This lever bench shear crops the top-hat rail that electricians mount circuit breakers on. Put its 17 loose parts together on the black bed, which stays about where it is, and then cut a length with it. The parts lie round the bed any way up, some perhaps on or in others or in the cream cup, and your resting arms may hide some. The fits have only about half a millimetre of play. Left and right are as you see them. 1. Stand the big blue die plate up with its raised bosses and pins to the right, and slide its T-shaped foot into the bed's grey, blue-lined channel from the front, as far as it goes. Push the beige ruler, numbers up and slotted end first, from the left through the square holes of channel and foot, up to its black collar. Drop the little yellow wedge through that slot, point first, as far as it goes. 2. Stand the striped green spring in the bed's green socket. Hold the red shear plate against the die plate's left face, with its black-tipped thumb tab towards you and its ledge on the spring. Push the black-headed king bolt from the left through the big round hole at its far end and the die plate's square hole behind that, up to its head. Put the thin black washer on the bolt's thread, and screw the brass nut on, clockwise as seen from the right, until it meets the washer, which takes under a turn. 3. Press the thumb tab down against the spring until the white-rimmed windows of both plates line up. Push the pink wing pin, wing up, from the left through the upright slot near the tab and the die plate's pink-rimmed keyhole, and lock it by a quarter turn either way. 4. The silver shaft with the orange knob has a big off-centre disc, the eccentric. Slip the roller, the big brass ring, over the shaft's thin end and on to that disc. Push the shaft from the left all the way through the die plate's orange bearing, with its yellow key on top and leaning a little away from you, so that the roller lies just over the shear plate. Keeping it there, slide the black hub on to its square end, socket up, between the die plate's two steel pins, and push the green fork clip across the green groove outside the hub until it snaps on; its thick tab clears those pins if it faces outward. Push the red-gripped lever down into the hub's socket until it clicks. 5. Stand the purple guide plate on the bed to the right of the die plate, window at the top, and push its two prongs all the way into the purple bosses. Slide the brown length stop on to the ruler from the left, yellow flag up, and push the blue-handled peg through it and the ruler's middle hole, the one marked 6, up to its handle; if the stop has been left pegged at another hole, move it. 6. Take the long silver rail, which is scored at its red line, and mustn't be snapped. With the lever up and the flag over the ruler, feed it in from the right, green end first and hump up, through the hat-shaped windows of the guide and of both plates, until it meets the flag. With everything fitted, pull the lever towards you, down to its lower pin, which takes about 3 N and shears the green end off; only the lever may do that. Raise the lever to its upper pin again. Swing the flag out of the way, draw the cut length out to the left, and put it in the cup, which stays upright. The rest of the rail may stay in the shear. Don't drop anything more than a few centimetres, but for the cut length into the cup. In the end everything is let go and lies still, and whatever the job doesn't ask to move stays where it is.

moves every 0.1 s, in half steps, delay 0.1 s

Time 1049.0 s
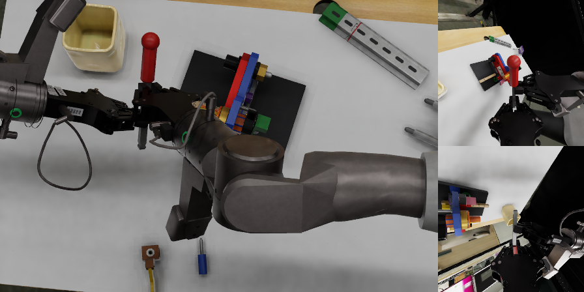C579 R474716311454568558412457481010e583657265 L473723302583556499545432442008e373667237

L500500500500500500492
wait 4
R500500500500500500514
R500500500500500500511
R500500500500500500508
hold
hold
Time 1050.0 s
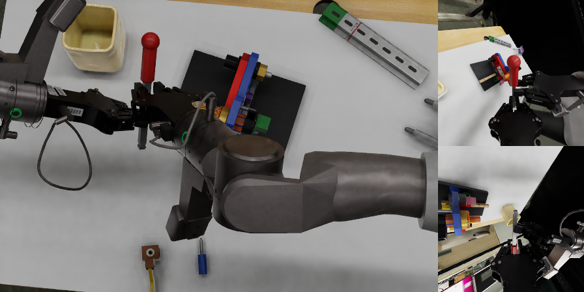C579 R474716311454568558412457481019e584657264 L473723302583556499545432442008e373667237

hold
R508488489
R519474477
R525466474
R525464474
R516478486497506505500
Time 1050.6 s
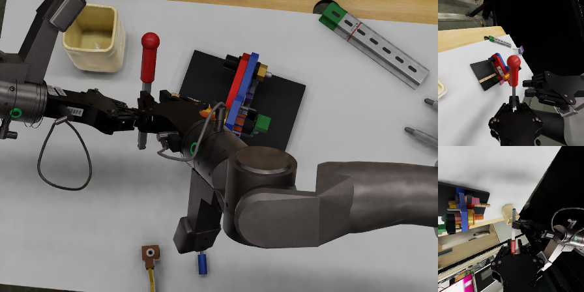C579 R477711305454568557412457481019e587656263 L473723302583556499545432442008e373667237

R508494497491512509500
R510504501486520514500
R514506500482526519500
R518508499480528519500 Le497488505
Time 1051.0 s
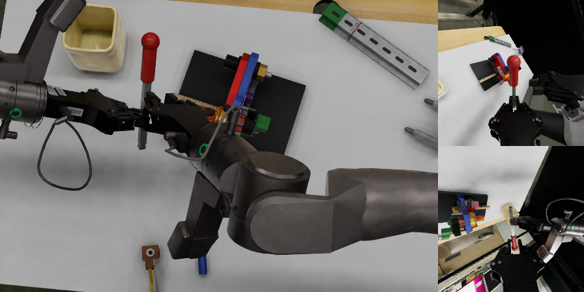C579 R479709305454568558416446496019e590658261 L473723302583556499545432442008e373667238

R522508497479526519500 Le497488505
R526508498481526521500 L496502503
R530510500481528521500
R534514497479528521500
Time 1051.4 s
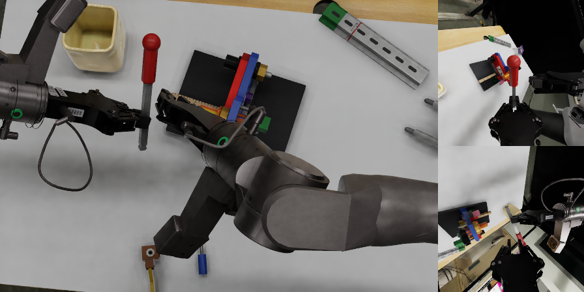C579 R483711305455569557426436521019e593662256 L473723302583556499545432442008e373666238

R536512499481526521500
R542514500480526519500
R546514499480528519500
R548514499481528521500
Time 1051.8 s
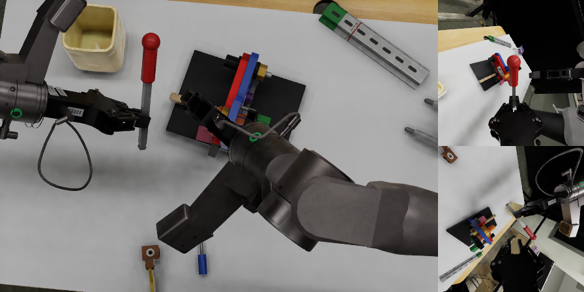C579 R491713305456570556443430543019e599666248 L473723302583556499545432442008e373666238

R550516497481526521500
R554518498481528521500 L511498507501498496492
R555518500481528521500 L522496513501498492492
R557518500480526519500 L544492524502498486492
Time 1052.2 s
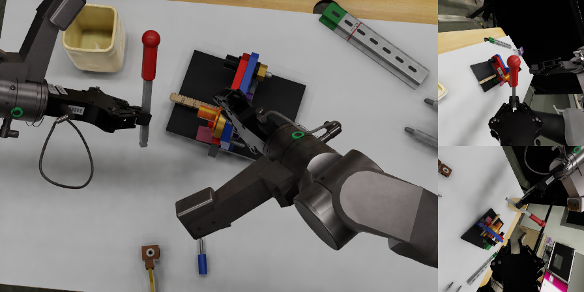C579 R501716305455571555465430562019e605668239 L475723303584554500544432442008e374667239

R559516500480526519500 L559490534503496479492
R538512499488518512500 L544492522502496486492
R532512499491514507500e512506468 L542494522500496488492
R534510497488516512500 L553492533502496484492
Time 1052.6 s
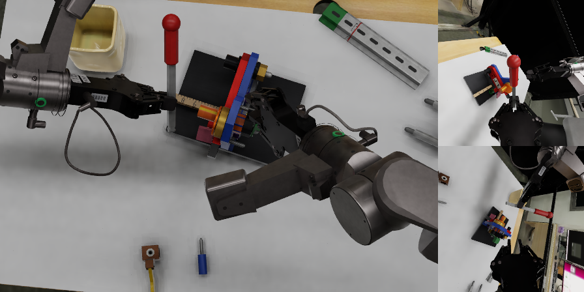C579 R509718305455571554481434572019e610668230 L484721309589544504538428442008e379673242

R540512498488518514500 L560490536503496481492
R546514499486520514500 L558490536506496483492
R552518499482522517500 L558490540506496485492
R541512502490518512500 L542492528505498489492
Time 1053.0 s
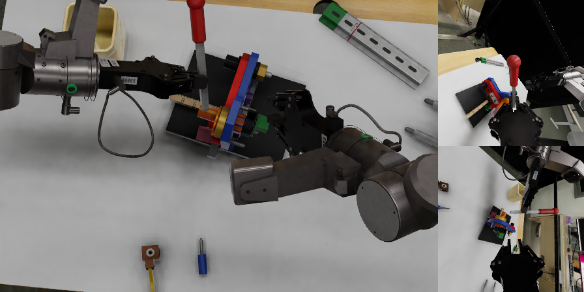C579 R517720305454572553500441581019e613667223 L496719317594533508531426440008e386680246

R544514500488520512500 L538494527505496491492
R552516497482524519500 L539494533507496491492
R563518501480526519500 L529496520503498493492
R563520501480526519500 L511498507
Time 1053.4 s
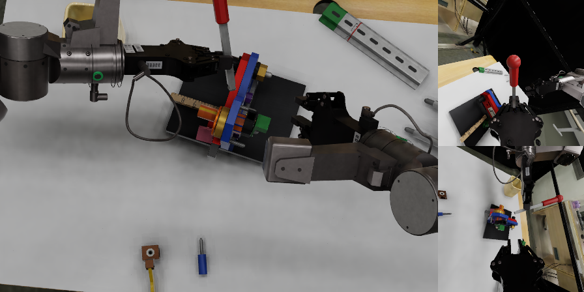C579 R526722305454572552520451585019e616664216 L502718322596527511528427438008e391683249

R561518501480528519500
R561520499480528517500
R559518500482526519500
R557516500482526519500
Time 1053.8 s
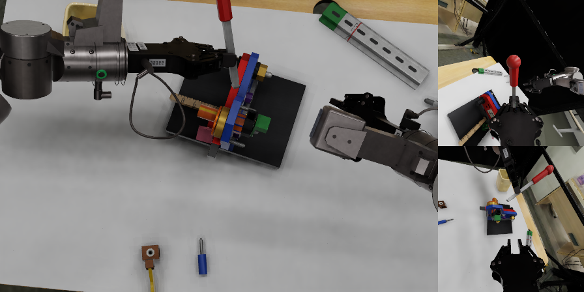C579 R537725305452572551543468585019e618660210 L503718322596527511528426438008e392683250

R557518500480528519500
R551514501480528519500
R549514501480528519500
R544512500482526519500
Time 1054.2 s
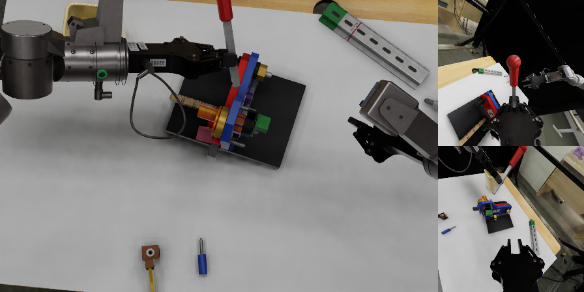C579 R546728305452572550562488577019e620656207 L503718322596527511528426438008e392683250

R542512500482526519500
R536510501482524517500
R526508500489516510500e499502490
R520506501489516510500
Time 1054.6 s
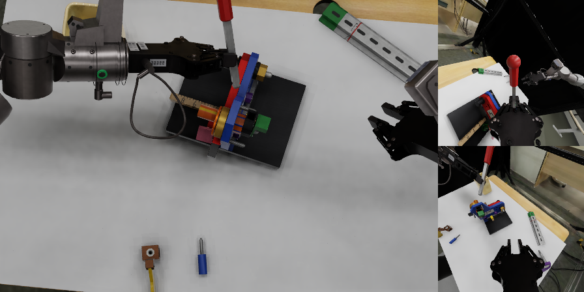C579 R553729306452572550574503567019e620654205 L503718322596527511528426438008e392683250

R516508498488518514500
R516506500490516512500
R512504498493510507500
R512504500491512509500
